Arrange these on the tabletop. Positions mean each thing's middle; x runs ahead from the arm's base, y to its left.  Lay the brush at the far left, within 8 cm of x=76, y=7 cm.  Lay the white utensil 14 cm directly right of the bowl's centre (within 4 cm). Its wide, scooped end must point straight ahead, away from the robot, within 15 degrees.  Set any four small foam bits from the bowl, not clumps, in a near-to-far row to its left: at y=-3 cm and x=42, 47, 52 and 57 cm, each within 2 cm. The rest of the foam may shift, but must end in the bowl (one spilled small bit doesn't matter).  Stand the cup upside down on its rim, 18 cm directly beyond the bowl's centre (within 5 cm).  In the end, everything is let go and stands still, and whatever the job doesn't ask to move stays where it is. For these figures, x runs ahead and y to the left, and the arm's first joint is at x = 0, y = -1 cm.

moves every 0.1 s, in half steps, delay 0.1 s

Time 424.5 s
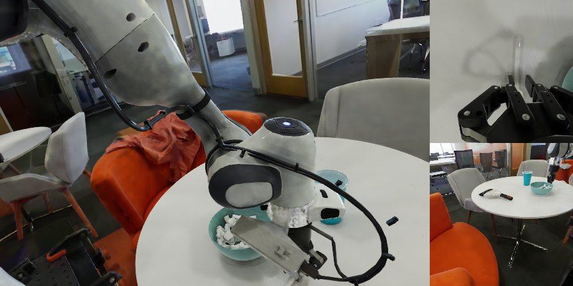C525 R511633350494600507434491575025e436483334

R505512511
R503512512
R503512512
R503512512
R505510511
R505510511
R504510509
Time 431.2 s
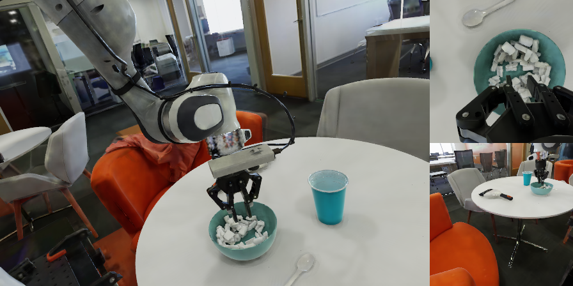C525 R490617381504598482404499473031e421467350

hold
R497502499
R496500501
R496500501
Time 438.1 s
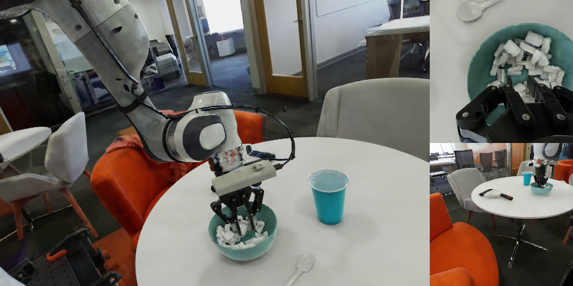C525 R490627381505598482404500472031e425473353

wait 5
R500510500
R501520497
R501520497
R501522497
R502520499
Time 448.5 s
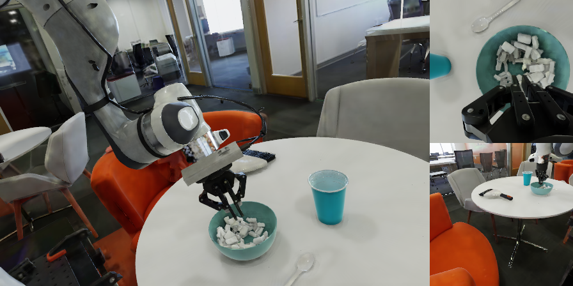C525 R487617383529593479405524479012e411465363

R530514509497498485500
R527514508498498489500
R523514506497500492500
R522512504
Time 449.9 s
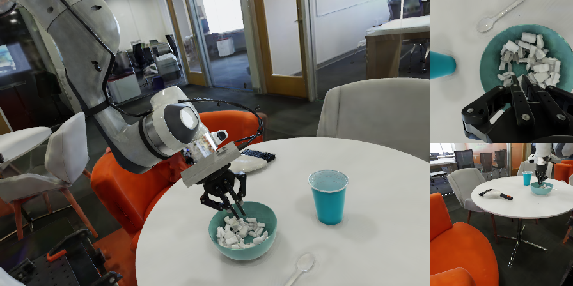C525 R489617384533592479407529478012e411466367

R517510503
R514510503
R514508503
R511506502
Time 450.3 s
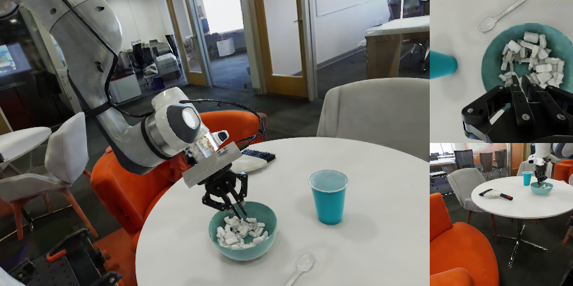C525 R490618384534591478407530478012e411467367

R510504501
R508504502
R507504500
R507504500
R507504500
R507504500
R507504500
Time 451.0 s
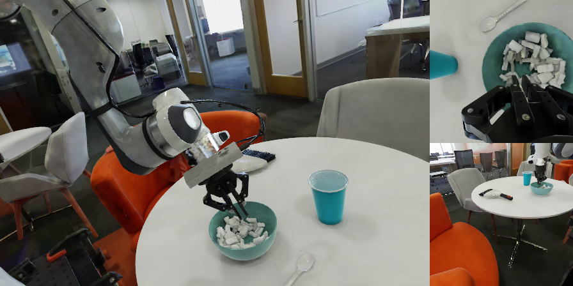C525 R490618384535591478407530478012e411467368

R506504501
R504502499
hold
hold
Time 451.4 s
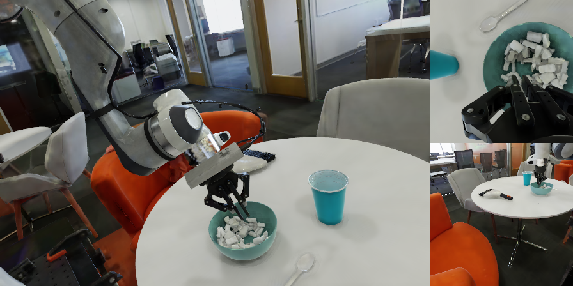C525 R491618384535591478407530478012e412468368

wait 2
R505512497498498501500
R508526494
R508526494
R510532493497498502500
R513532494
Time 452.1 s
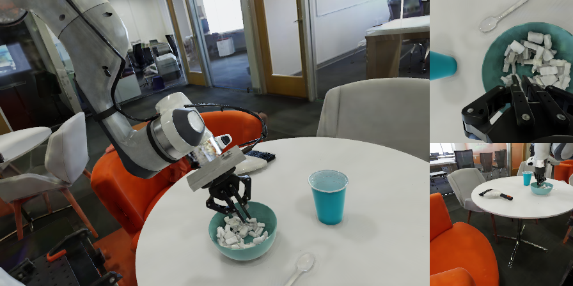C525 R492621383535591477407530477012e413470369

R513530494
R512526497498498501500
R509522499
R509520499
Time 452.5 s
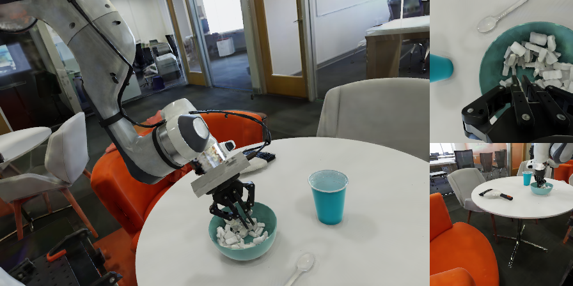C525 R493625382535591476407529476012e415473371

R509520499498498501500
R508520497
R508516497
R506512498
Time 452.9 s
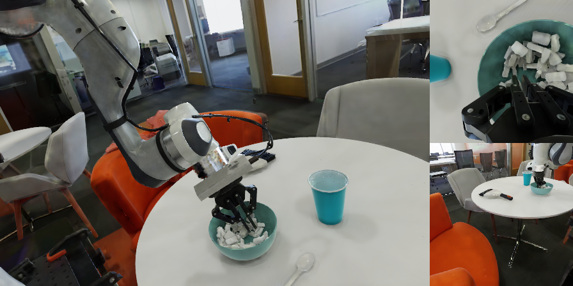C525 R494627382534590475407528475012e416475372

R504506499
R503502501
hold
hold
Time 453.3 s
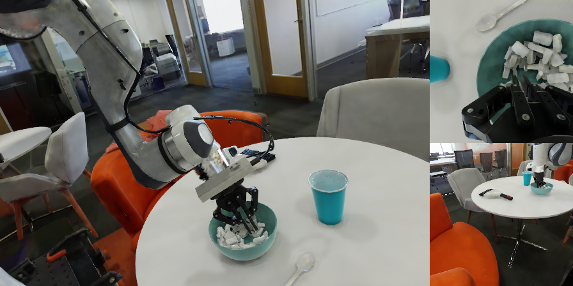C525 R494628382535590474407528475012e417476372

R506510498
R508516497
R509522496
R508520497
R508520497
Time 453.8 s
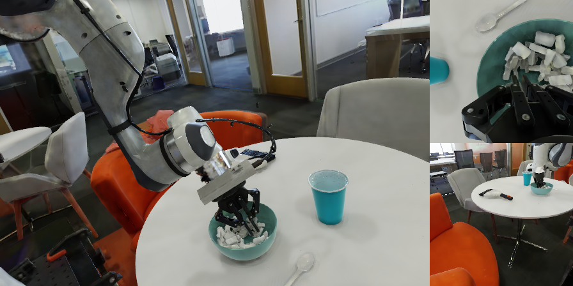C525 R495630381534590475407528475012e418478372

R508520497
R508520497
R508518497
R506512498
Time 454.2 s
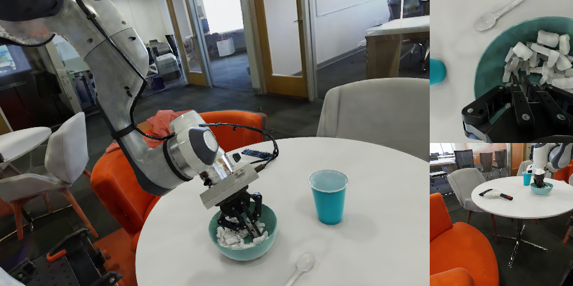C525 R496633380534591475407528475012e419480373

R506508501
R504504502
R503502501
hold
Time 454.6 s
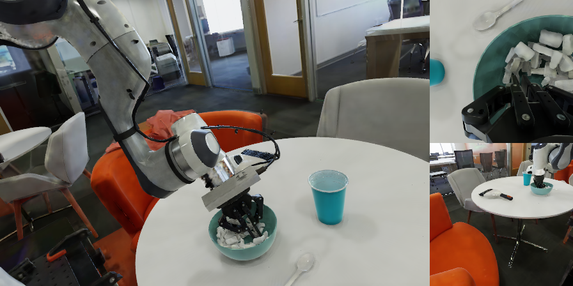C525 R496634380534591475407528475012e419481373

hold
hold
R501500502500500500487
R501500502500500500487
R501500502500500500489
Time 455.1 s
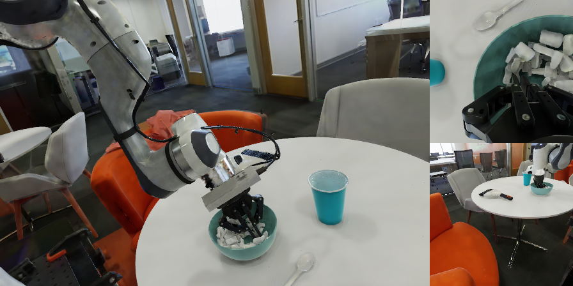C525 R497634380534591475407528475008e420481373

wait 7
R493484504
R487468509
R477440515
R466414520
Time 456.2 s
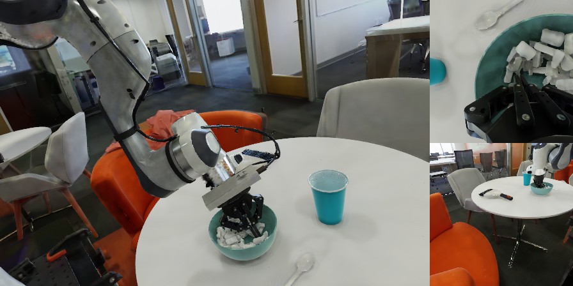C525 R497633381535591476408529475004e419480373

R454400518
R446394512
R445408503495500503496
R446424498494500506496
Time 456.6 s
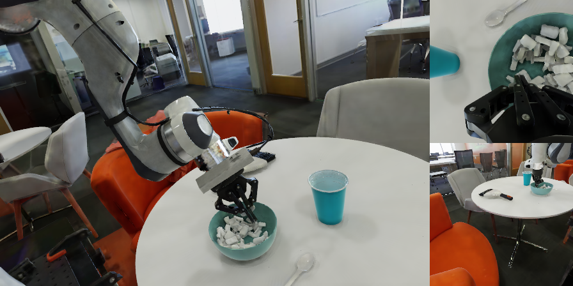C525 R496622387536590477408531475004e415473370

R453450490494502506496
R460468486494502506496
R466482484494502506496
R470486484494502506496
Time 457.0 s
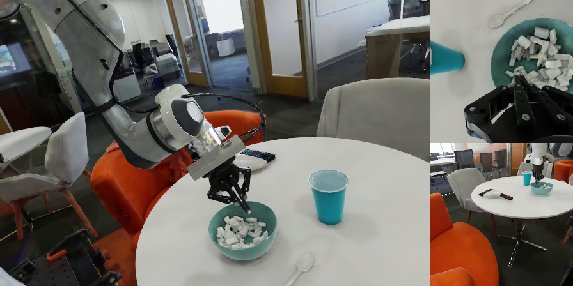C525 R493616388537590477408531475004e411467367

R474488486494500506496
R475486488494500506496
R475486488494502506496
R475486488494502506496
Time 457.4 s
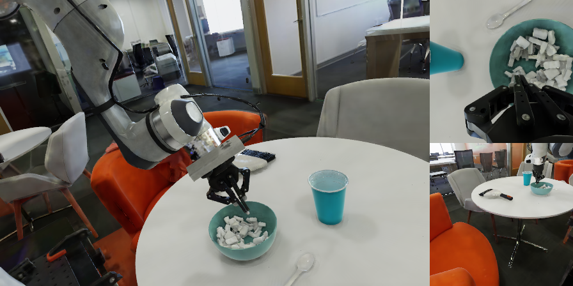C525 R492616387536590477408530475004e411467367

R475486488494502506496
R475486488496502505496
R475486488496502505496
R475486488496502505496
R475486488496502505496
R475486488496502505496
R475486488496502505496
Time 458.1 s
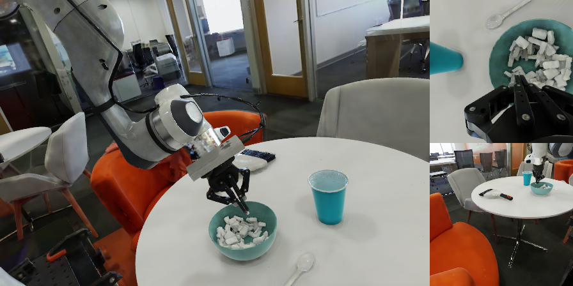C525 R492616387536590477408530475004e411467367

R479486490
R484488494
R491492497
R494496499
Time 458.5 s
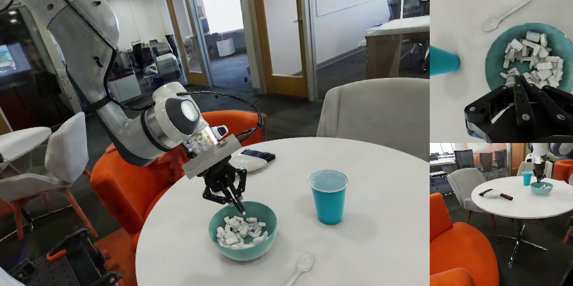C525 R490615386534591476407528475004e410465366

hold
hold
hold
hold
R479500509498502504496
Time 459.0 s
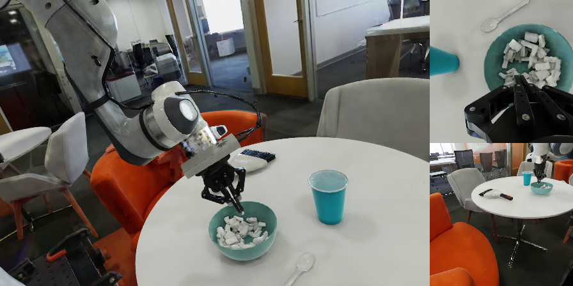C525 R489614386534591475407528475004e409464366

R456498517498506508496
R431498526499508513496
R417494531500510514496
R416492529500510514496
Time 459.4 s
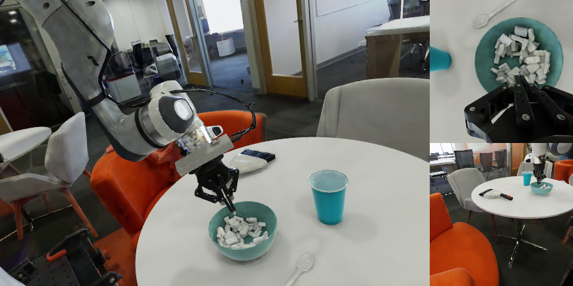C525 R481615389528592473405522479004e407463366

R415490528501512516496
R415492528499512517496
R415492528499512517496
R438494519501510512496
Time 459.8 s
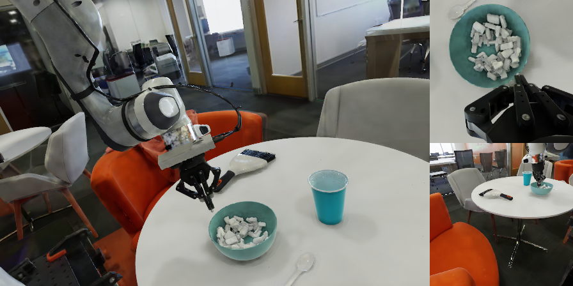C525 R468614394519594471402514484004e404460365

R439496517501510512496
R435500517500512514496
R423504522500514514496
R443502519501510512496
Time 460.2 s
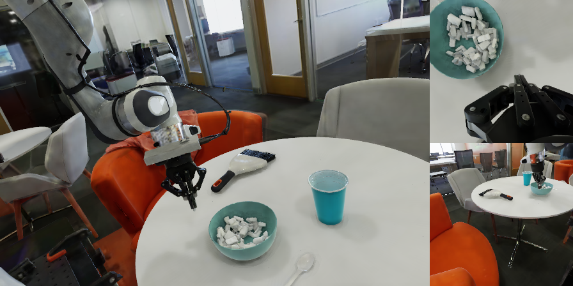C525 R456614398510595470401507489004e402459365

R458528506501508509496
R470552494500508507496
R474572486500510507496
R486564493502508503496
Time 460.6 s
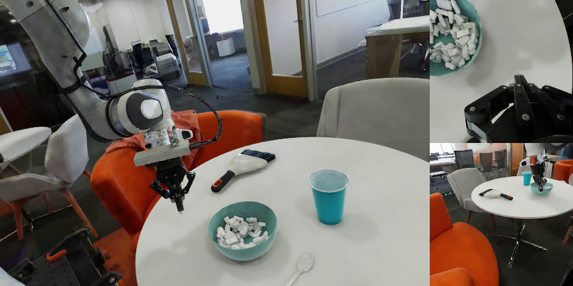C525 R448616398503595468400501492004e402459366

R499568498504508499496
R508564502506506498496
R514562500507506496496
R521560498507506496496
